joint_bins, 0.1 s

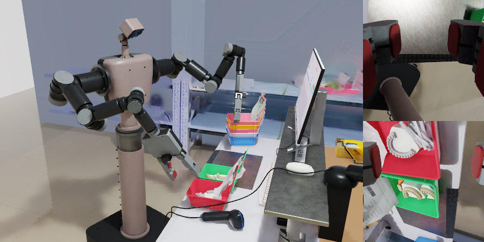R joints -34 89 -130 66 49 -81 -69, 573 -149 138, 23 48 -85, -91 -21 -36, 106. L joints -143 -70 84 -95 -51 131 -56, 458 427 220, 25 -41 -87, 47 -74 49, 61. Torso joints 86. Base. Head 16 48. Camera 1482 -1173 900, -63 69 -34, 74 67 0

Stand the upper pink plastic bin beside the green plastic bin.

128 128 128 128 128 128 128 255 123 138 125 134 126 133 133 243 128 128 128 128 128 128
